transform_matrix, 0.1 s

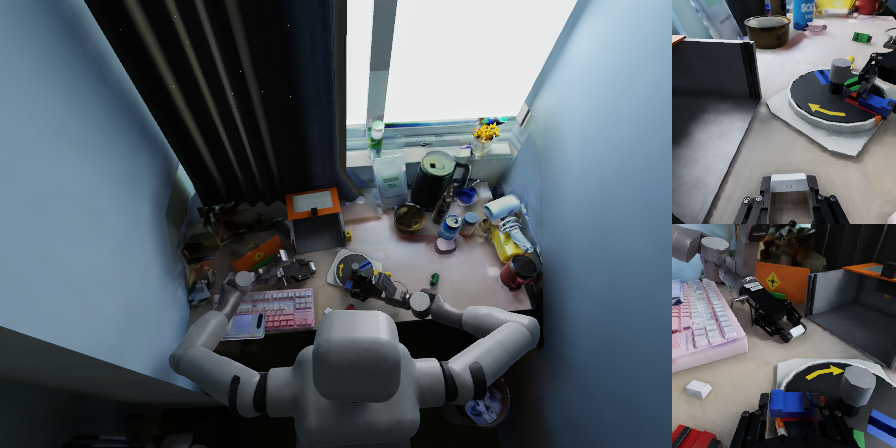R 386 -26 35, 42 87 -26, 90 -44 0, 41. L 472 123 13, 29 -89 -34, -95 -31 0, 35. Camera -105 27 1335, 50 -1 -87, -5 -100 -2
right matrix: 0.115 0.900 0.421 0.386 0.234 -0.436 0.869 -0.026 0.965 -0.002 -0.261 0.035; gripper: 0.041
left matrix: 0.104 -0.952 0.288 0.472 -0.326 -0.307 -0.894 0.123 0.940 -0.001 -0.342 0.013; gripper: 0.035

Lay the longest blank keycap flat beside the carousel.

right matrix: 0.115 0.899 0.422 0.386 0.234 -0.437 0.868 -0.026 0.965 -0.001 -0.261 0.035; gripper: 0.033
left matrix: 0.102 -0.954 0.281 0.471 -0.327 -0.299 -0.896 0.123 0.940 -0.001 -0.342 0.013; gripper: 0.052
